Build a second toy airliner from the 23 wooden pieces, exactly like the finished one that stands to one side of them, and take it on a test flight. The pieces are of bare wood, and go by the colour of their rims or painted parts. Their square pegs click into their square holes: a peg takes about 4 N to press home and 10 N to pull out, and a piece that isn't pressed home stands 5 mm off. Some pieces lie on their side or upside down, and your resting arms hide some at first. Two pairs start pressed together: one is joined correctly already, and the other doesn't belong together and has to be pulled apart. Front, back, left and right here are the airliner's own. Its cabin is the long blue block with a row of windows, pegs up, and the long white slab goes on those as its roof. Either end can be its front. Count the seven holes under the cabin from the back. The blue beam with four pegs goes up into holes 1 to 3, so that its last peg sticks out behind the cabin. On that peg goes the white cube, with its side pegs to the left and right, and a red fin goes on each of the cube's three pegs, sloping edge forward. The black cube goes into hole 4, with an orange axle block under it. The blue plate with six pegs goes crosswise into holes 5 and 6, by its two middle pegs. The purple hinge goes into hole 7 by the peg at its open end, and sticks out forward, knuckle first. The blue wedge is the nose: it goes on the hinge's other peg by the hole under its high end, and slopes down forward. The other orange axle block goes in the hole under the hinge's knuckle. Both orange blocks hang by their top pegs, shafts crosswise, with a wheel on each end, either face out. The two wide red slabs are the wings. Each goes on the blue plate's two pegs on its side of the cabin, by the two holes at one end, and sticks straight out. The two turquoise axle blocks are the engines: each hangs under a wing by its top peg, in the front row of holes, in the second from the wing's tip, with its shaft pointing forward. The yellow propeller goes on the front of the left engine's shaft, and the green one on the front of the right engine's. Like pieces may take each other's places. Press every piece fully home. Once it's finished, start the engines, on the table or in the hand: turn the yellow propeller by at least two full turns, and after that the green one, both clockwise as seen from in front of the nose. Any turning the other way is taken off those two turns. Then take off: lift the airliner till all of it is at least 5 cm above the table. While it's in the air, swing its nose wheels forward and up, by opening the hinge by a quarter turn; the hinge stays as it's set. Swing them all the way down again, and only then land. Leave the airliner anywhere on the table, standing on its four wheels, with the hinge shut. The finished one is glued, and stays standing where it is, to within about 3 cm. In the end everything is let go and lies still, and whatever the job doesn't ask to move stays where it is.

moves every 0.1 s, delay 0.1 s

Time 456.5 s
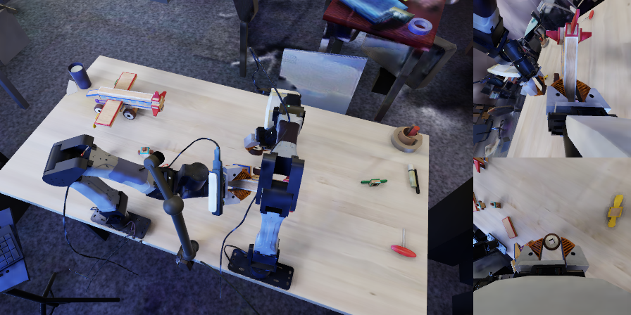C558 R522732402456587521589539523051 L518721364590534528498566425031

R451501489492482510490
R452501489492482509490
R464500487493487508490
R467500486493488507490
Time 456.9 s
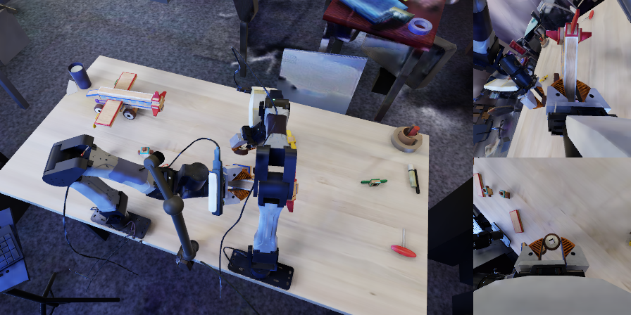C558 R510734403450586509582544536051 L518721364590534528498566425031

R470500486493489507490
R469501488493489507490
R474501486493491506490
R477500485493492506490
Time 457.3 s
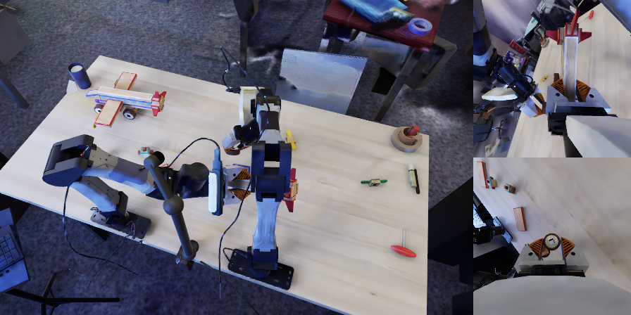C558 R503735404447585502577547544051 L518721364590534528498566425031

R481500485493494505490
R481500486493494505490
R480501486493494505490
R481501485493494505490
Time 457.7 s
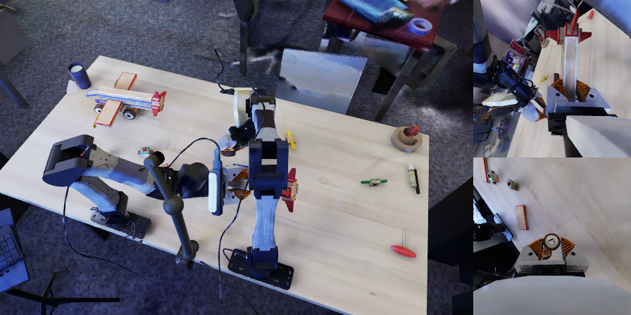C558 R499737403447585498574548547051 L518721364590534528498566425031

R482500486494495505490
R482499486494495505490
R484498486494495505490
R486498487494496505490
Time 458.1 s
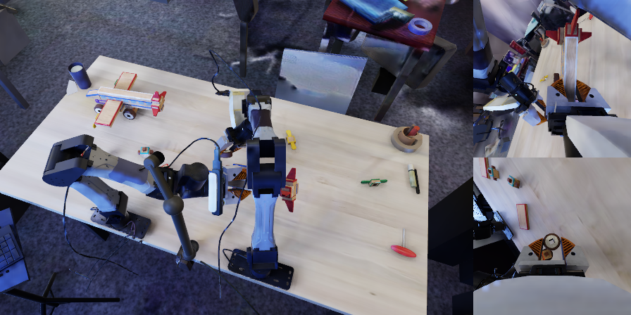C558 R497738403446584496572549549051 L518720364590534528498566425031

R489497487494497504490
R490496486494498504490
R490496486494498504490
R491496486494498504490
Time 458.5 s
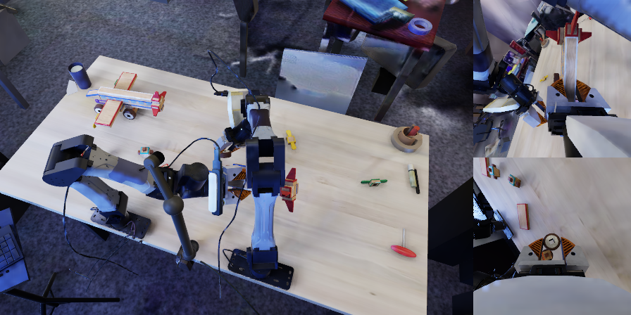C558 R496738403446584495571549550051 L518720364590534528498566425031

R492496488494499504490
R495497492496499503490
R497499495497500502490
R499500497
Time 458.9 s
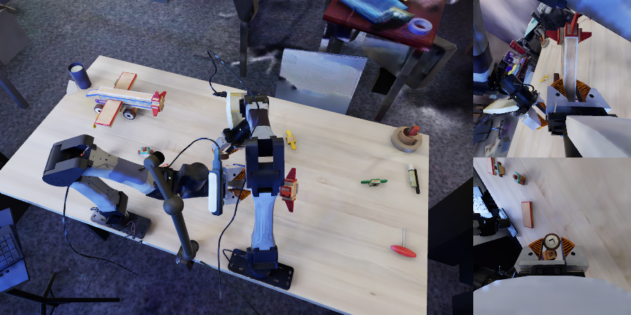C558 R494737400443582490569553549051 L518720364590534528498566425031

hold
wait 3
R505499497
R509496494501500499490
R512494491
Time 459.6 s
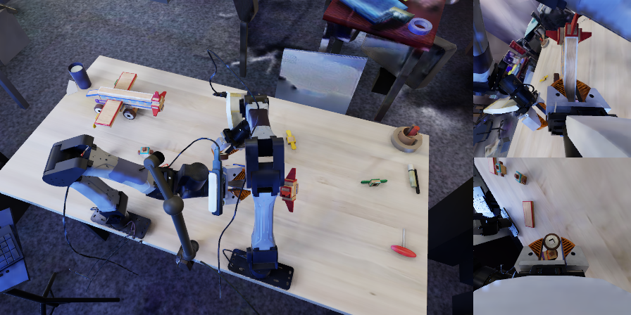C558 R493737399443581489568554549051 L518720364590534528498566425031

R512493489
R514491489
R512489491
R512487492503500499490
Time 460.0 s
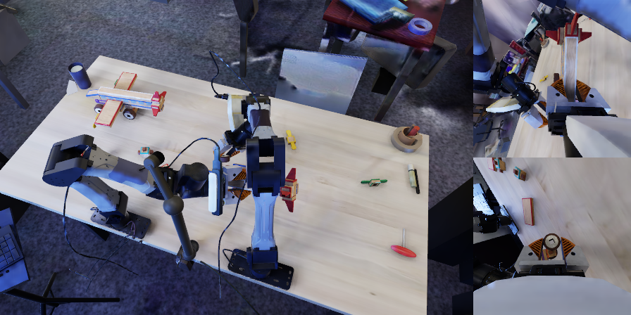C558 R495738397443581487568555548051 L518720364590534528498566425031

R511487491503499499490
R512488490
R513488490
R511490491
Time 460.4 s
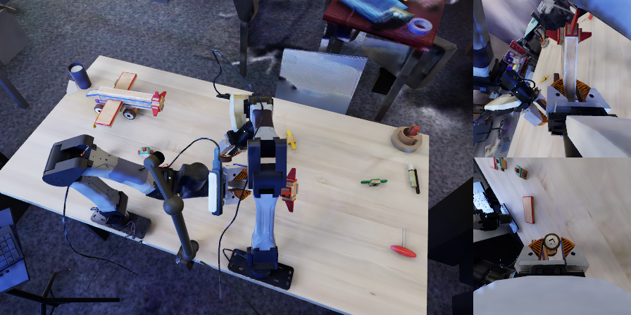C558 R497736396443581488567555550051 L518720364590534528498566425031

R509491492
R507492493
R506492494
R506492494
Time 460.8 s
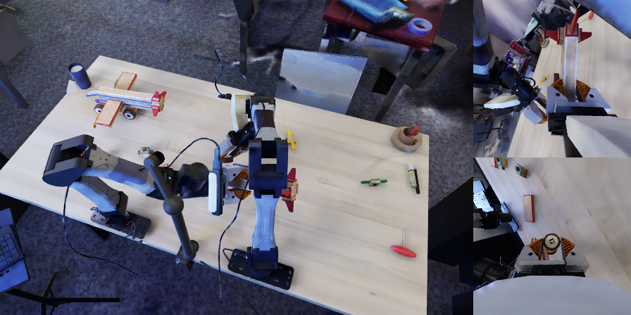C558 R498736396443581487567555550051 L518720364590534528498566425031

R506492495
R506493496
R505496498
R503501498
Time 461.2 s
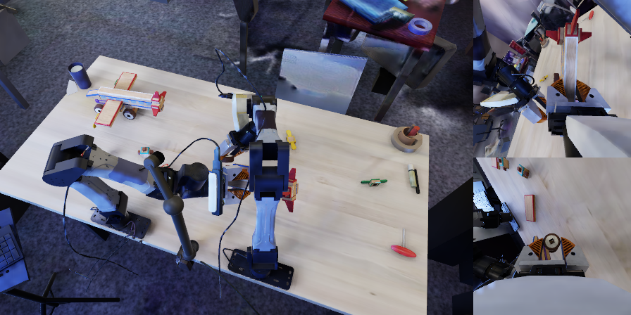C558 R499733395442581490567554551051 L518721364590534528498566425031

R502504499
R501503499
R501502501
hold
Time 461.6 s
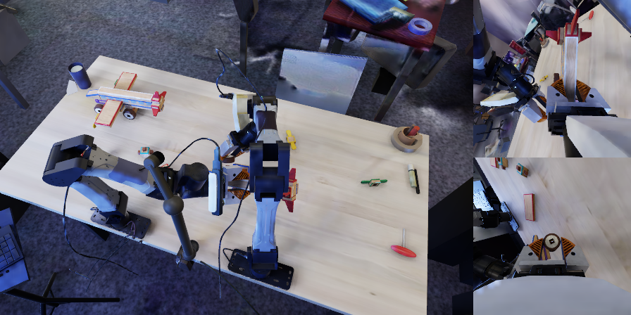C558 R499733394443582489568554550051 L518721364590534528498566425031

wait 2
R500503499500499501490
R501504498499499503490
R501504498499499503490
R500503499499499503490
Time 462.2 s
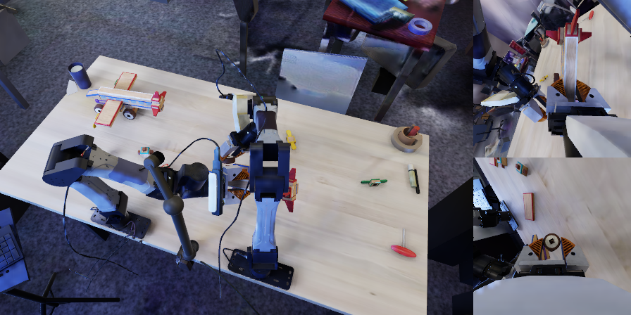C558 R500734394443582489567553551051 L518721364590534528498566425031

R498503499499499503490
R497503498498500503490
R497503498498500503490
R497503498498500503490
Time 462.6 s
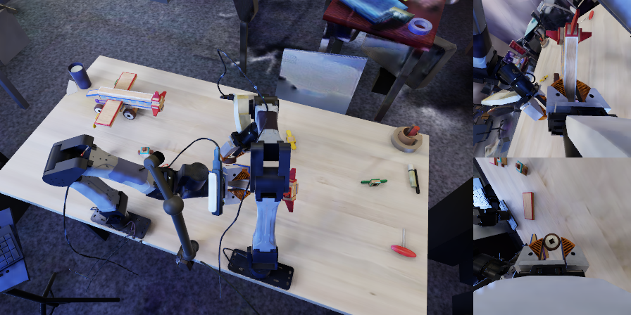C558 R500734394443582489567553552051 L518721364590534528498566425031

R497502499
R497502500
R498502500
R498502500
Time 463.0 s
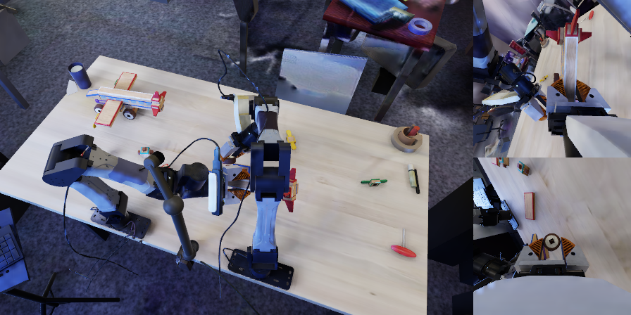C558 R500734394442581489566555552051 L518721364590534528498566425031

hold
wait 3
R501499500
R501499499500499501490
R501500497
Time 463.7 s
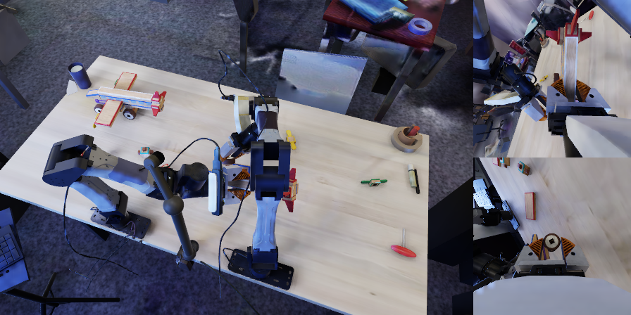C558 R500734393441580488565556551051 L518721364590534528498566425031

R501502496499499501490
R500505494498499501490
R500506492497500501490
R500505494
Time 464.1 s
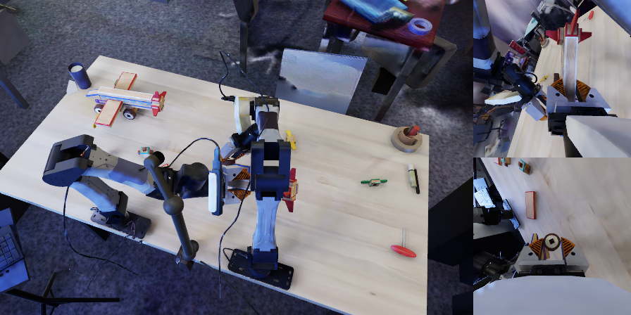C558 R500735392440579486564557551051 L518721364590534528498566425031

R500503497
R501501499
R500501499
hold
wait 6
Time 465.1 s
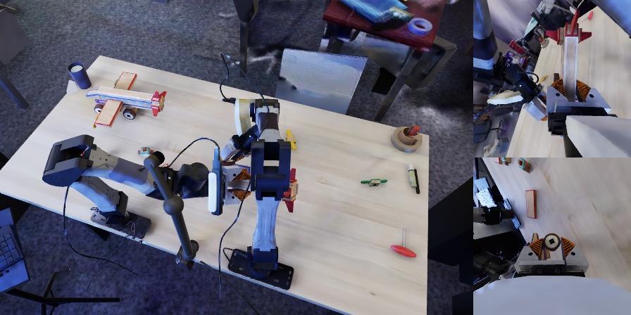C558 R499736391440578485564559550051 L518721364590534527498566425031

R503502500
R504503501
R503503502
R501505503
R498503502
R496502501
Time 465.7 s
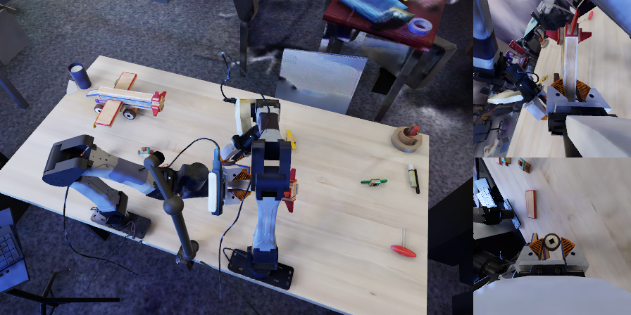C558 R500736391439578486564559550051 L518721364590535528498566425031

R497500498
R499498497
R503497497
R506497496
R507499498
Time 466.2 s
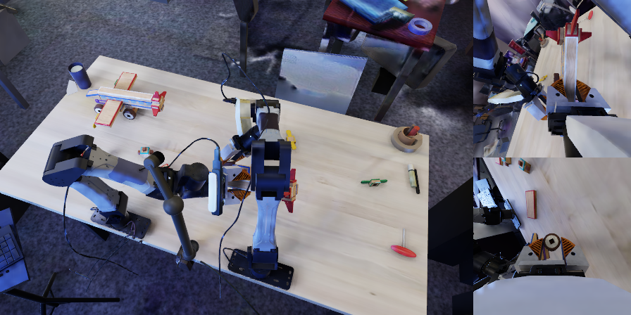C558 R500736391439578486564559549051 L518721364590535528498566425031

R507501500
R504503501
R500505502
R499505502
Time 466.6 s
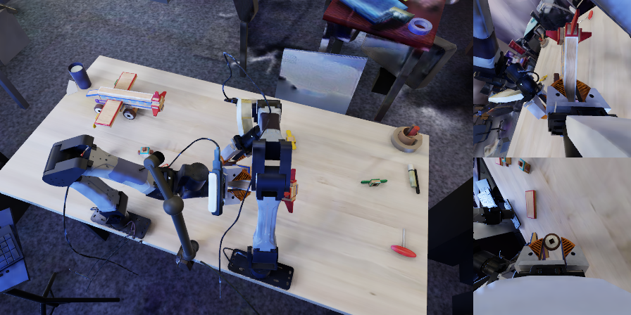C558 R500736392439578486564559549051 L518721364590535528498566425031

R497504500
R496503500
R498502498
R499501496
R500502496
R501502496
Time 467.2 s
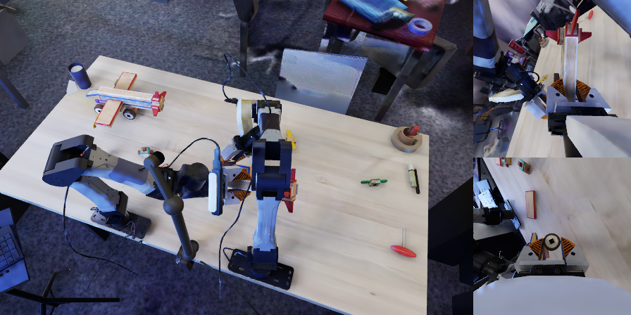C558 R500737392438577486564560549051 L518721364590535528498565424031

R501501496 L501498501
R502501497 L501498501
R502500497500500497490 L501498501
R502500497500500497490 L501498500
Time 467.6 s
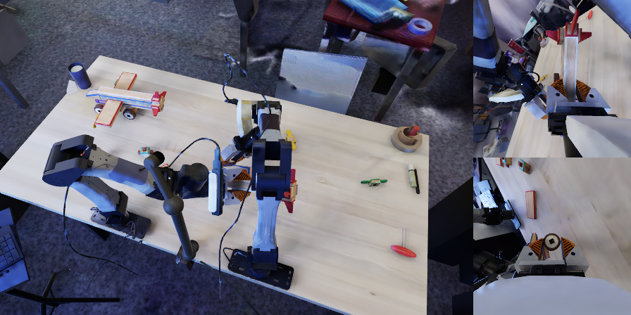C558 R500737391438577486563560549051 L518721364589535527497565424031

R502500497500499497490 L501498500
R502500497500499497490 L501498500
R502500497500499497490 L501498500
R502500497500500497490 L501498500
R502500497500500497490 L501498501
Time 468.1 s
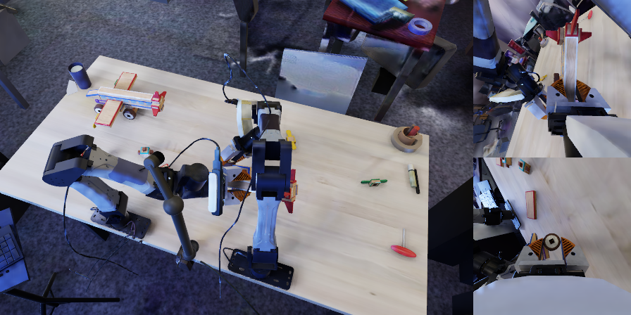C558 R500737391438577486563560549051 L518721364590535527497565424031

R502500497 L501498501
R501501497
R500502497
R500502498
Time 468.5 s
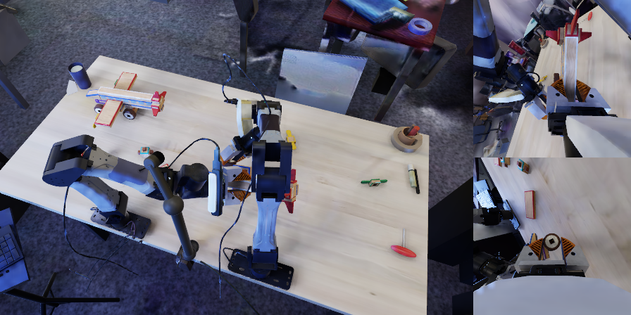C558 R500737391439578487565558549051 L518721363590534527498566425031

R500502498
R500502498
R500502498
R500501498
R499503495499498500490
R499505493
R498506491499497501490
R498505491499497501490 L500499502
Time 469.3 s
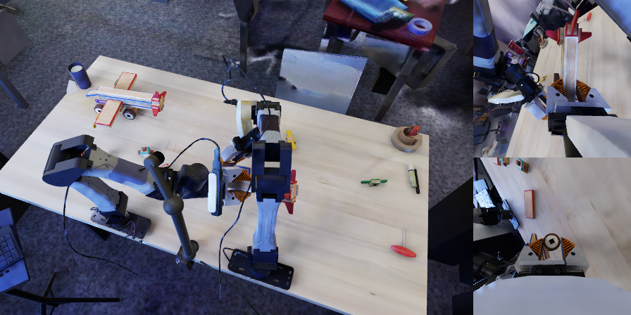C558 R500737391439579487565558550051 L518721363590535526497565424031

R499504491497497500490 L500496505502499499490
R499504489495496500490 L501492507503498498490
R500504489494497499490 L501491507504498497490
R500505487494496499490 L501488509505497497490
